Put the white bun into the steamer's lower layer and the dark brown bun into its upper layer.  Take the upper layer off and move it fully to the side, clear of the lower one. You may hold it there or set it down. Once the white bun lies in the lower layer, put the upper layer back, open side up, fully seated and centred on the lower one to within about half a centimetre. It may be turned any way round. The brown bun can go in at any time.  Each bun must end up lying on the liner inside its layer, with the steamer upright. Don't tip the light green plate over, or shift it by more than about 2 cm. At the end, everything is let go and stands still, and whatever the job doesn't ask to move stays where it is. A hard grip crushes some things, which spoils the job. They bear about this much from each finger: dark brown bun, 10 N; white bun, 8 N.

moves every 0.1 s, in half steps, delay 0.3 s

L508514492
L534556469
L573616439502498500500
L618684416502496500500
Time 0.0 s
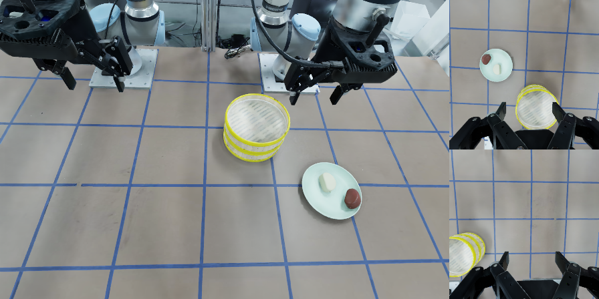C560 R442585328496600496400496497088 L553592331501600497400501493088

L604662429
L635706430504494501500
L656736445504494501500
L630694462504494501500
L645716477504494501500
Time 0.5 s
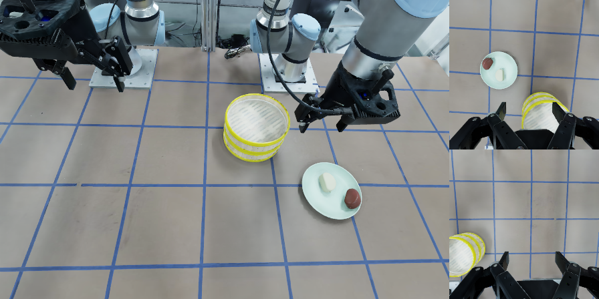C560 R442585328496600496400496497088 L564609322501600498400501492088

L644714498503494503500
L612668503
L604656513
L578620516
L554584514
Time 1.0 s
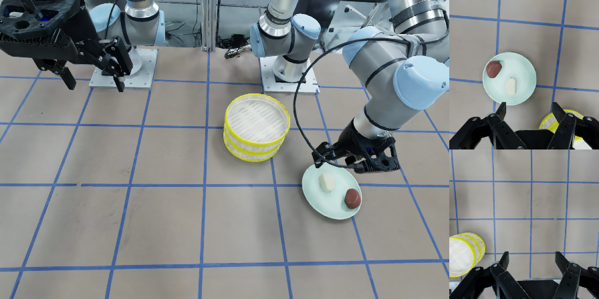C560 R442585328496600496400496497088 L585641316501600500401500489088

L535554510
L519530506
L509514504
L503508503
L502504500
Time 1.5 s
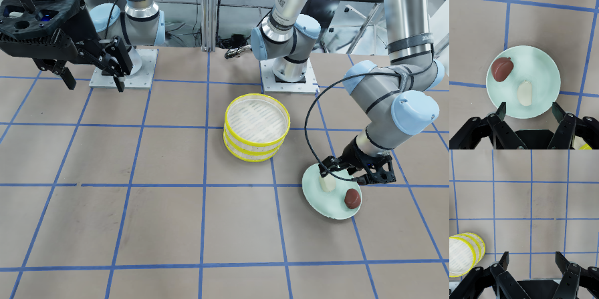C560 R442585328496600496400496497088 L596658318500600500401500488088

hold
hold
hold
hold
R520514501
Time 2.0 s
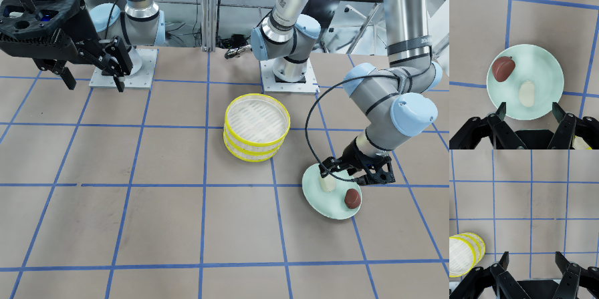C560 R442585328496600496400496497088 L597659318500600500401500488088

R574550507
R653604522501500496500
R736664555503500495500
R707644553
R751678596505500495500
R687634581
R716662623
R660622600
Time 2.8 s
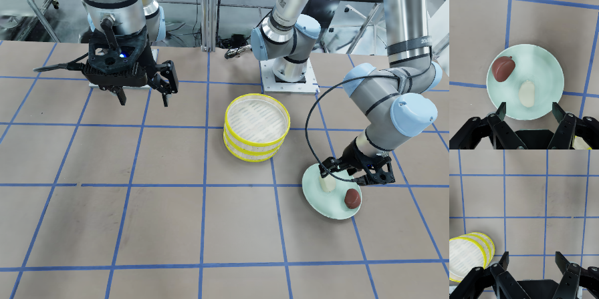C560 R465600332498600497400498497088 L597659318500600500401500488088

R680644637505500497500
R631608610
R633616629
R607598615
R579572588
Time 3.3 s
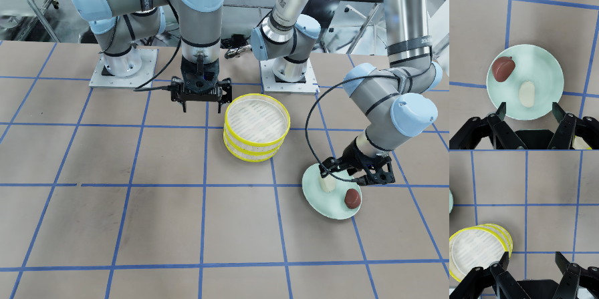C560 R494622347499600498400499497088 L597659318500600500401500488088

R550548559
R527526533
R513514517
R506506508
R503504505
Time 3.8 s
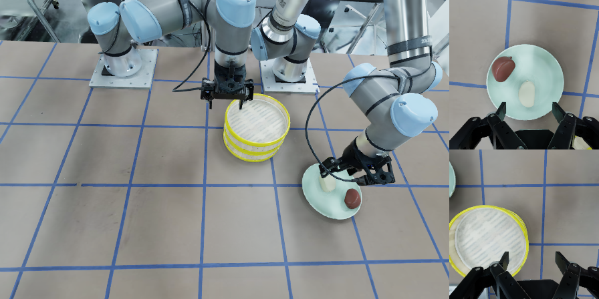C560 R509635362500600500400500497088 L597659318500600500401500488088

hold
hold
hold
hold
hold
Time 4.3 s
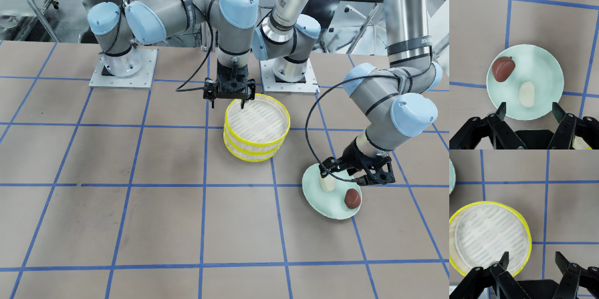C560 R510636364500600500400500497088 L597659318500600500401500488088

R500510498500500500460 L500512500500500500477
R500522498500500500460 L502524498500500500477
R500534498500500500460 L502536498500502500477
R500540498 L502546498
R498544498500500500465 L503550497500502500484
R499546496500500500479 L503552497
R499548496500500500493 L503552497
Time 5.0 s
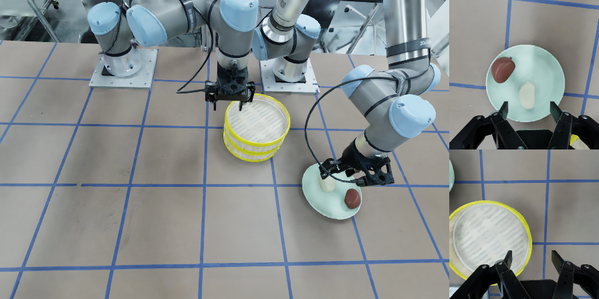C560 R510638364500600500400500497070 L597661318500600500401500488073

R499538496500500500495 L502544498
R498536498 L502540498
R500534498 L502538500
R500530498 L502534500
R500526498 L500530502
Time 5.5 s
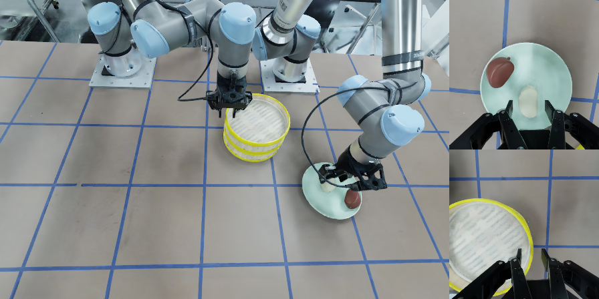C560 R510645363500600500400500497042 L598668317500600499401500489064

R498518500 L500522502
R498512500 L500516502
R498508500 L500512502
R498504500 L500508502
R498504498500500500460 L500506502502502500473
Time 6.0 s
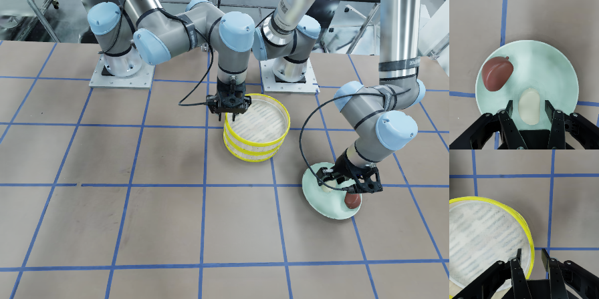C560 R510649363500600500400500497042 L598672317500600499401500489064

R500502498500500500460 L500504502502502500473
R500500498500500500460 L500502502502502500473
hold
R500498500500500500469 L500498498500500500481
R500498500500500500483
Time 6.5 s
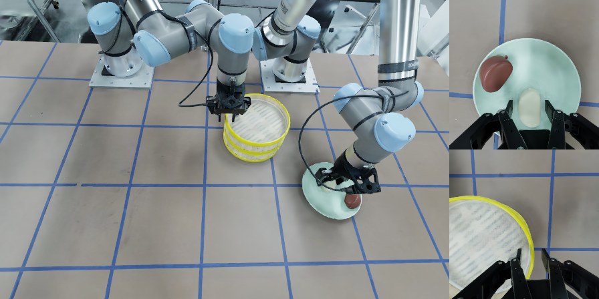C560 R510650363500600500400500497037 L598673317500600500401500489061

R500498500500500500493
R500498500500500500493
R500498500500500500493
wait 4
R500492500 L498488502
R500484500 L497476503
R500478500 L495464505
R500472500 L492458506
R500470500 L492454506
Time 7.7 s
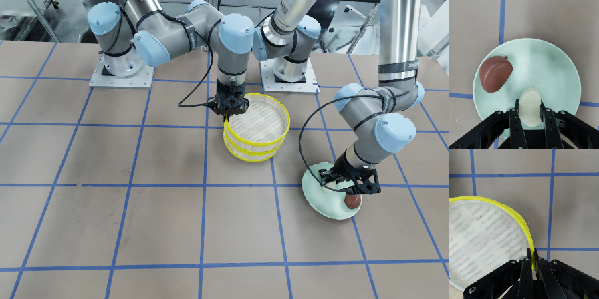C560 R510650363500600500400500497008 L598673317500600500401500489037

R500470500 L492452506
R500470500 L492450506
R500474500 L495456505
R500480500 L495468505
R500488500 L497480503
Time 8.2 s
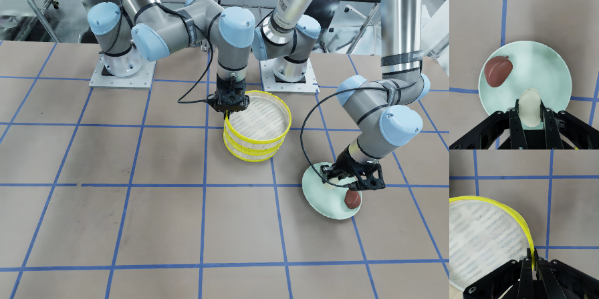C560 R510646363500600500400500497008 L597667318500600500401500489037

R502492500 L498490502
L498496502
hold
hold
hold
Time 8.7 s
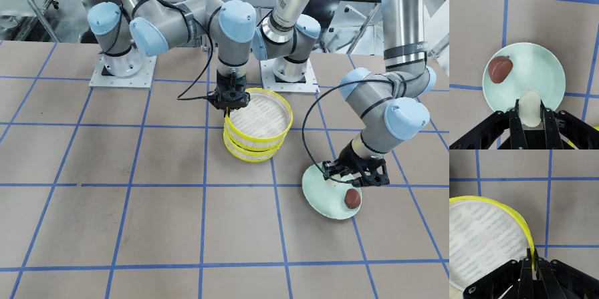C560 R510643363500600500400500497008 L596662318500600500401500489037

hold
R490500500 L492496506
R478500499 L482494514
R466500498 L475492521
R455502498 L467492527
R453502500 L465490529
R451502499 L462490530
R451502499 L462490532
R455502498 L465492529
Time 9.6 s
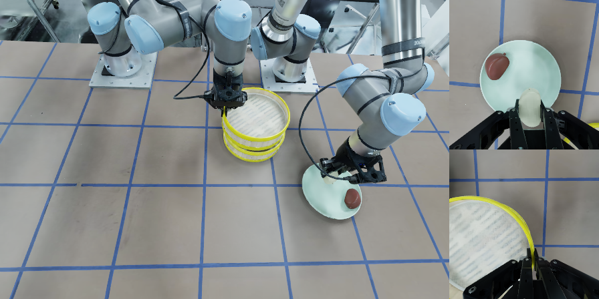C560 R507642363500600500400500497008 L593661320500600500401500490037

R455502498 L465492529
R455502498 L465492529
R453502500 L465492529
R451502499 L462490530
R451502499 L462490530
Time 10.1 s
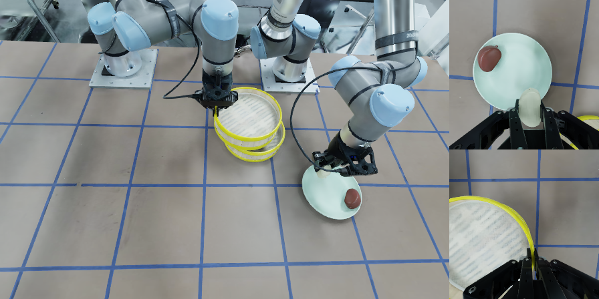C560 R500642363500600500400500497008 L588659324500600500401500490037

R451502499 L462490532
R451502499 L462490532
R455504498 L467492529
R455504498 L467492529
R455504498 L465492529
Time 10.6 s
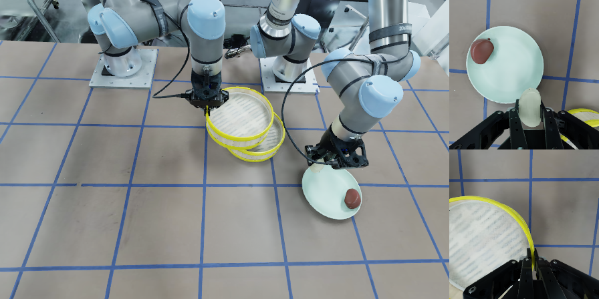C560 R493642363500600500400500497008 L583657329500600500401500490037

R453502498 L464492531
R453502500 L462492530
R451502499 L462492532
R451502499 L462492532
R451502499 L462492532
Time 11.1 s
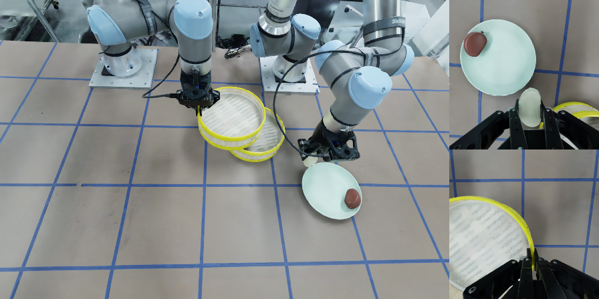C560 R487642363500600500400500497008 L577656333500600500401500490037

R455502498 L465494529
R455502500 L465494529
R455502500 L465496529
R453502500 L464496531
R453502500 L462496530
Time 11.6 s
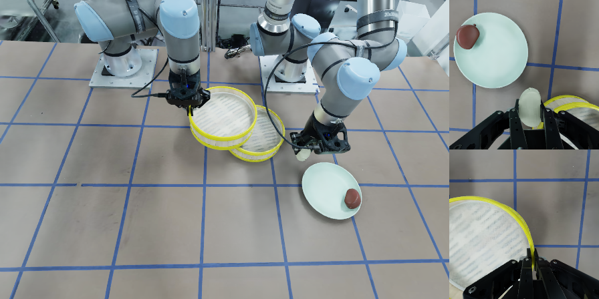C560 R480642362500600500400500497008 L572654337500600500401500490037

R451502499 L462496532
R451502499 L460496532
R451502499 L460498532
R457502500 L465498529
R457504500 L465500529
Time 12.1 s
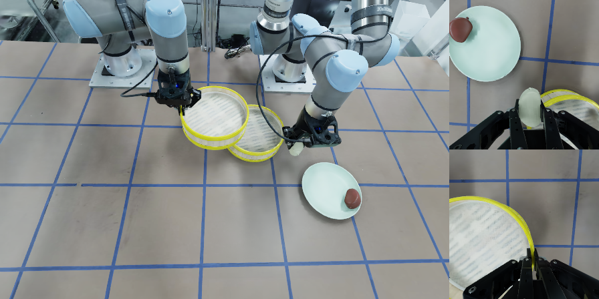C560 R472642362500600500400500497008 L566653342500600500401500490037

R455504500 L465500529
R453504500 L464500531
R451504499 L462502532
R451502501 L462502532
R451502501 L462502532
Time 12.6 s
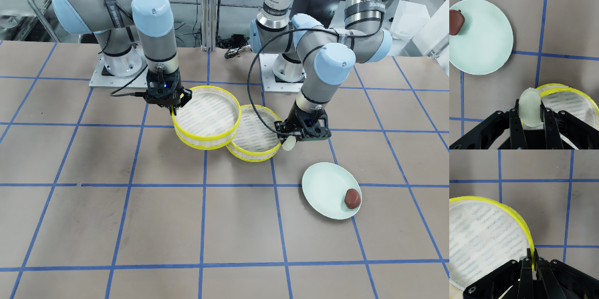C560 R466642362500600500400500497008 L561653345500600500401500490037

R451502501 L462502532
R457502500 L465502529
R461504501 L465502529
R465504500 L465504529
R469504501 L464504531
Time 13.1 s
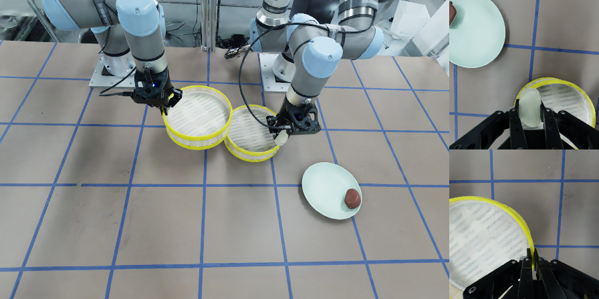C560 R459641362500600500400500497008 L554652350500600500401500490037

R471504502 L462504532
R471502502 L462504532
R471502502 L462504532
R471502502 L462504532
R475504502 L465504527
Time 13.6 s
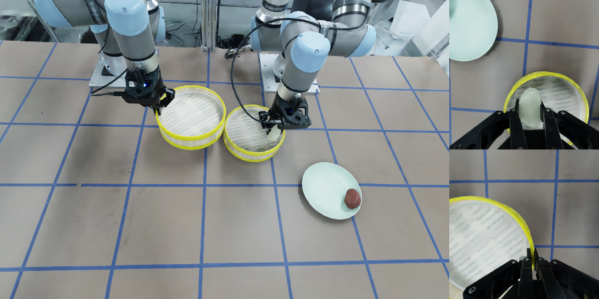C560 R454641361500600500400500497008 L549652354500600500401500490037

R477504501 L467508527
R481504502 L467514527
R483504502 L467518527
R485504503 L468518525
R485504501 L470526524
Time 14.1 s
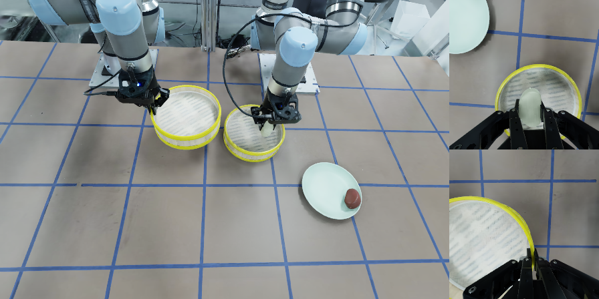C560 R451641361500600500400500497008 L544653358500600500401500490037

R487504501 L475532521
R487502501 L477538519
R487502501 L480540518
R487502501 L484544515
R489504502 L489546512
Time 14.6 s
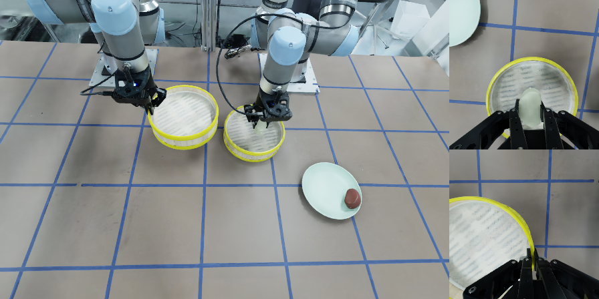C560 R449641361500600500400500497008 L539656362500600500401500490037

R489504502 L492548508
R489504502 L494548507
R489504502 L497544505
R489504502 L497538503
R491504502 L499530504
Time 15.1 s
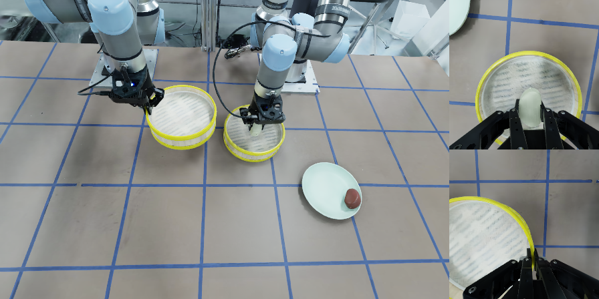C560 R447641361500600500400500497008 L537662364500600500401500490037

R493504503 L500522502
R495504503 L502514502500500500527
R495504503 L502510502500500500527
R497502503 L502506502500500500527
L502506502500500500527
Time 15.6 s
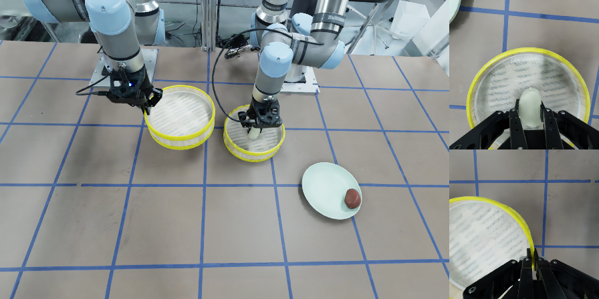C560 R446641361500600500400500497008 L536666364500600500401500490037

L500504502500500500518
hold
hold
hold
hold
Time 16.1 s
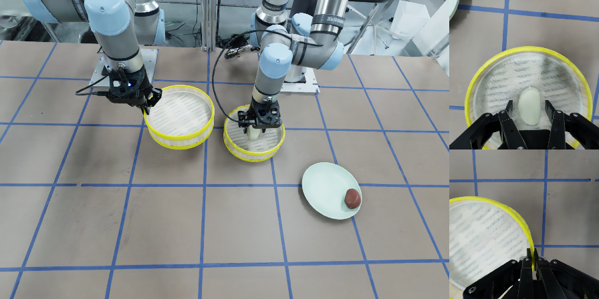C560 R446642362500600500400500497008 L536667364500600500401500490065

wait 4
L500486500
L500474500
L500464498
L500458498
L500456498
L500458498
L500460498
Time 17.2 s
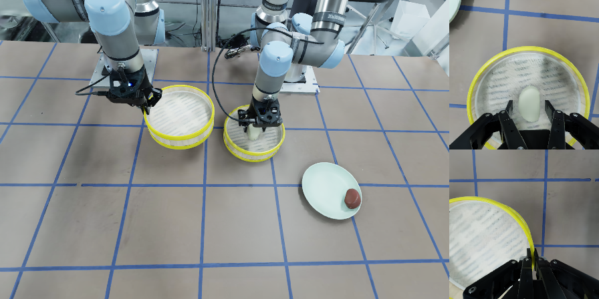C560 R446642362500600500400500497008 L536665364500600500401500490064

L500464498
L500466498
L500470498
L500474498
L500476498
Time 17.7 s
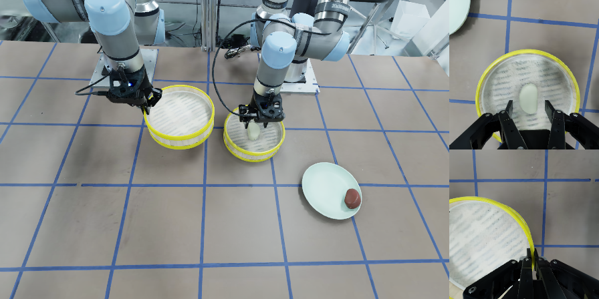C560 R446641362500600500400500497008 L536660364500600500401500489064

L500478498
L500480498
L500482498
L500484498
L500484498
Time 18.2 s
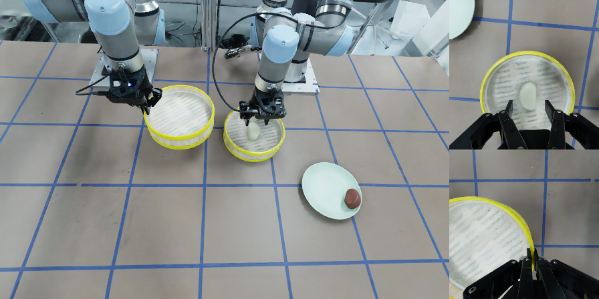C560 R446641362500600500400500497008 L536656364500600500401500489064

L500486498
L500486498
L500488498
L500488498
L500490498
